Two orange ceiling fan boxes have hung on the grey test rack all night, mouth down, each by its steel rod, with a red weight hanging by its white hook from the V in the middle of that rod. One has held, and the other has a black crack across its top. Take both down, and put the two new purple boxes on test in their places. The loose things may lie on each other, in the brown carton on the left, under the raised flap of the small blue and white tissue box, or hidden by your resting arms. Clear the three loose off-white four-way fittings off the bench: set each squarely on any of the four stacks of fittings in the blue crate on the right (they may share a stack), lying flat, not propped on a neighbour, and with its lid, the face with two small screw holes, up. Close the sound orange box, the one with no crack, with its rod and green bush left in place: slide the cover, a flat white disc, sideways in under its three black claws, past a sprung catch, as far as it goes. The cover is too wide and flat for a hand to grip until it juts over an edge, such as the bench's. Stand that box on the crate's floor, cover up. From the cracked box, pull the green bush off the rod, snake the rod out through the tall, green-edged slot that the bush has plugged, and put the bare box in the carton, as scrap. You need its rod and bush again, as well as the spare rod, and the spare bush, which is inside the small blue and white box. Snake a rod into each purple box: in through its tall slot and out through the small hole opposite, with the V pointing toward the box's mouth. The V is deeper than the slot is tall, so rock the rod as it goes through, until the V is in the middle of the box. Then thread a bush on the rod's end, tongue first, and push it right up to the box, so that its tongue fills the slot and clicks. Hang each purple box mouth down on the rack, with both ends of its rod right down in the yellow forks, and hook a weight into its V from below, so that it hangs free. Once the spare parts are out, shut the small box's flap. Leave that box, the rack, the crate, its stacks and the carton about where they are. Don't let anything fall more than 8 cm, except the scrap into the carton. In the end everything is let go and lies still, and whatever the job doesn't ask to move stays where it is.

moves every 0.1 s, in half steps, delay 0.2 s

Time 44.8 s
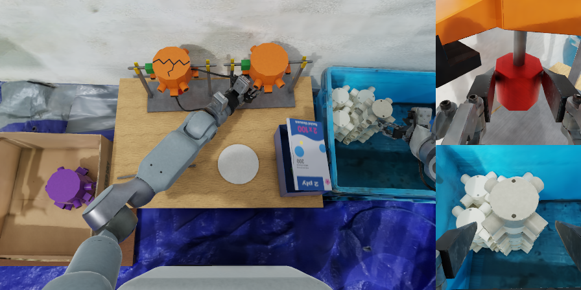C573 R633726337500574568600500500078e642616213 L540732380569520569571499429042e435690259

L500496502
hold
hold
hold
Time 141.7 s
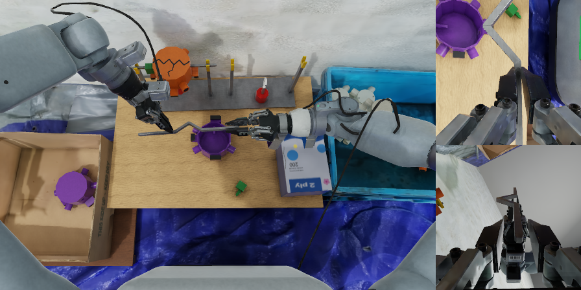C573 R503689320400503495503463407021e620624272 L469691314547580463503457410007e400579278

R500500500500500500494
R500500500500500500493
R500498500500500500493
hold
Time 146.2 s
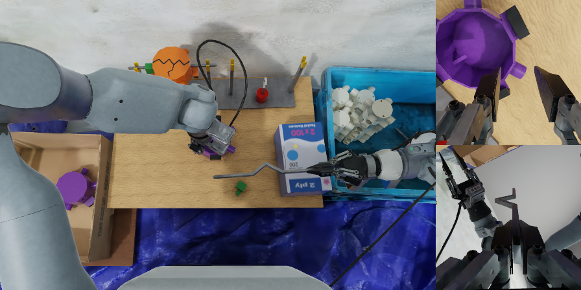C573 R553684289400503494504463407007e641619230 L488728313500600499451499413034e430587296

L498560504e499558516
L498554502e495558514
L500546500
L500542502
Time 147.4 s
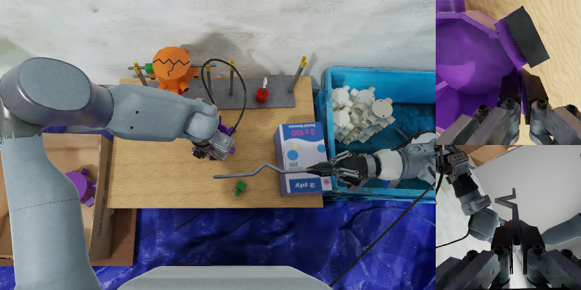C573 R553684289400503494504463407007e641619230 L488747313500600498450498414003e431603300

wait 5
L500488502
L500478502
L502450502
L504430500
L504418504504498496498
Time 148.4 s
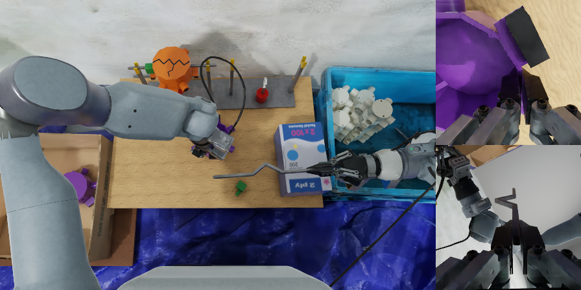C573 R553684289400503494504463407007e641619230 L487744314500600498450498413003e430601299

L502416504506496494498e456450473
R508496503496508502493 L498424506513488485498
R517490507492516503493 L501432510520482474498
R539482511483536507493 L495448510527472464498
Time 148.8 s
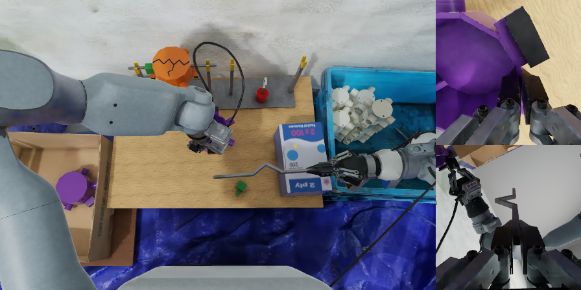C573 R553684289400503495503463407007e641619228 L487729315503600501454503411003e422592294

R554472518477552512493 L495458512535466455498e370520428
R566470517471562512493 L493464507536464453498e378538423
R566462517471566514493 L492468501534466453498
R562462517469566516493 L494470502534464453498
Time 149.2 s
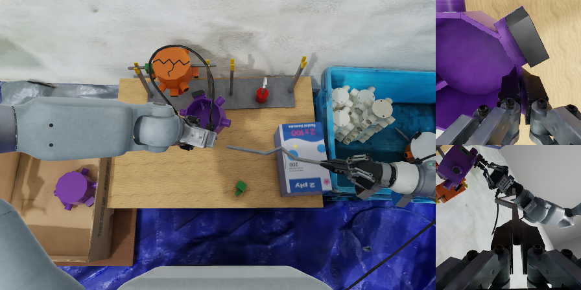C573 R563680294403498525479450416007e642616213 L486719321527592528480534408003e398594282

R555464516467562517493e471448386 L494472502534464453498
R543468517463556519493e466444404 L496470504534464451498
R535472517461554519493 L493470507534462451498
R524474518458552521493 L491472509534462451498
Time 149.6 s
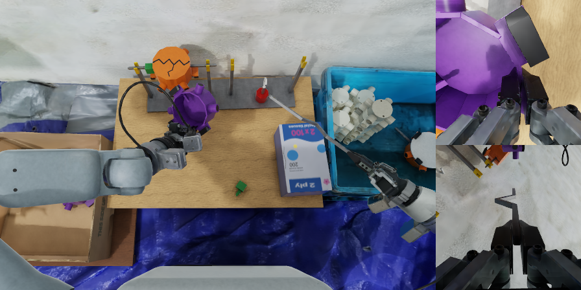C573 R578675300426500568452429448007e637607188 L484712326542567561520559422003e380609268

R516476519454548524493 L493474509534464451498
R500480520452542528493 L489476515536462453498
R490484523450540530493 L491476515536462453498
R478488522448532532493e481470483 L493480515533466457498
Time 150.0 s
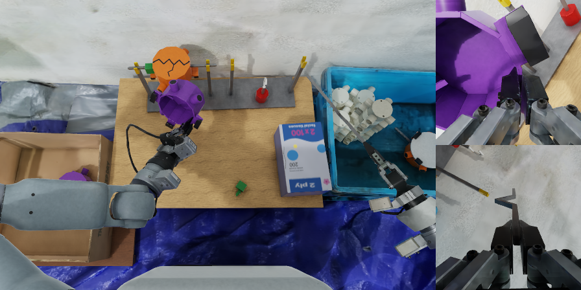C573 R587673304456519588454412496007e629598172 L483703331539531587560563451003e379628265

R472488522448526532493e496482500 L491482515529468462498e543618489
R468496525449518534493 L493486513522478472498e524596470
R464496527451514538493 L493496509513484481498
R460498531451508542493 L496496506507492491498
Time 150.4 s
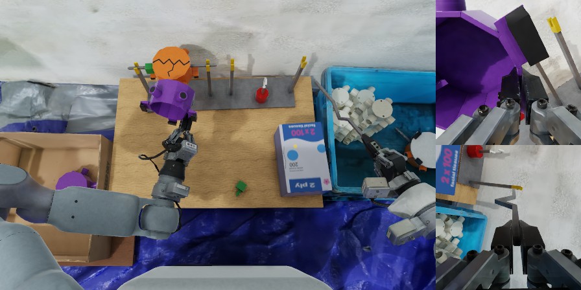C573 R586675308471546584482411542007e626594169 L481698334522501598585549481003e387648268

R465502535451506544493 L504496502e494526472
R465506539456502548493 L502496500e485524461
R463510539458496552493
R463514539462492553493
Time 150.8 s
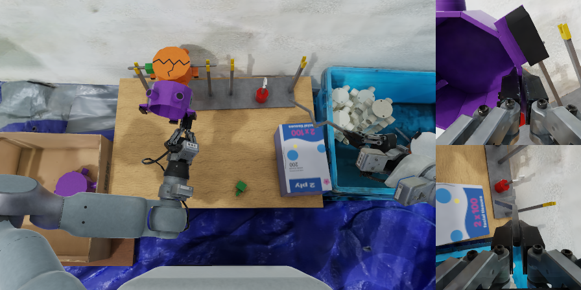C573 R576678311457564564512434574007e634601181 L481697335517496598588545487003e389656263

R467516541468490555493 L502496500e492516471
R465524537473484558493 Le489524459
R467530535477480560493 L494502500
R467532535483478560493
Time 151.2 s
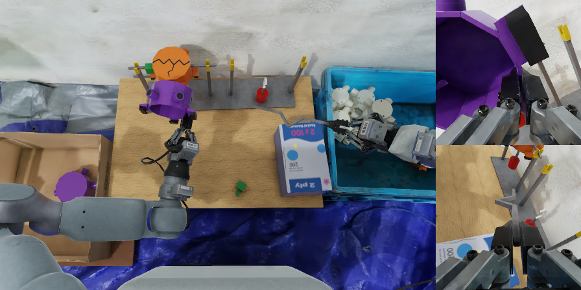C573 R564680317427553542526465590007e641611203 L481697335517495598588545487003e387659259

R467534535487478559493 Le491520465
R462534531490480551493 Le491524457
R460534527493484541494e467596593 L496502498
R456524522496492522493e474572550
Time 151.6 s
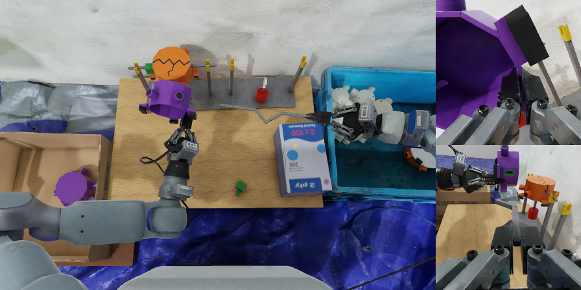C573 R555683322406522525522485596007e641623225 L481697335517495598588545487003e386661256

R451514518499498510493
R465500511 Le495520462
R474498504 Le495522458
R488496501 L496504500
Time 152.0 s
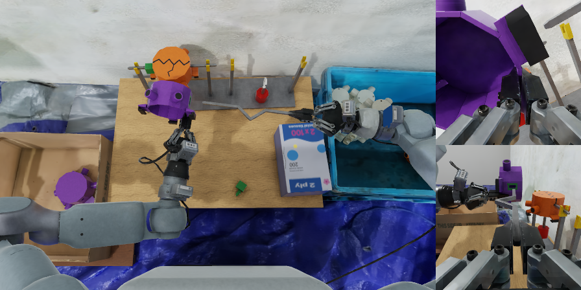C573 R544688327402504517517492598007e636637238 L481697335517495598588545487003e386663252

R492496499
R496496498
R498496498
R498496498
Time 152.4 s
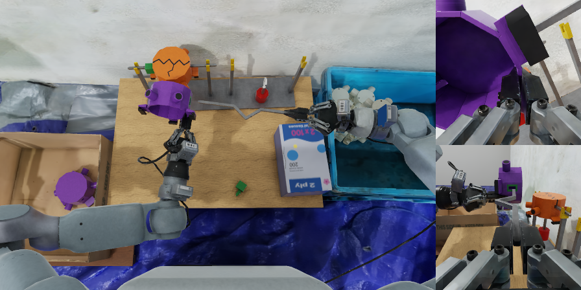C573 R542688327402504517517492598007e635638239 L481697335516495599589545488003e385665249

hold
hold
hold
hold
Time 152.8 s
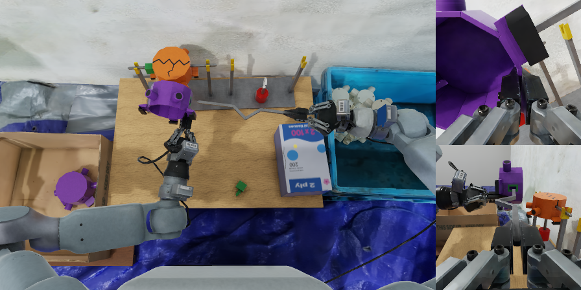C573 R542688327401504517516492598007e635638239 L481697335516495599589545488003e385665248

hold
R492498503
R484496505
R483496507
R482498503
R484500503
